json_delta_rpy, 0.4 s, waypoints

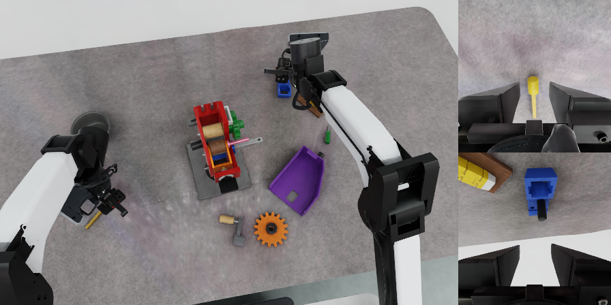R 645 -254 98, 74 -14 -66, 22 97 5, 38. L 380 267 26, -13 13 -98, -75 -66 1, 35. Camera 162 1 748, 38 -6 -92, -16 -99 0

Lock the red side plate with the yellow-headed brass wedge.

{"right": {"position": {"x": -0.2, "y": 0.0, "z": 0.0}, "rotation": {"roll": 0.0, "pitch": 0.0, "yaw": 0.1}, "grip": 0.41}, "left": {"position": {"x": -4.0, "y": 5.8, "z": -10.0}, "rotation": {"roll": 1.2, "pitch": 1.1, "yaw": 0.0}, "grip": 0.38}}
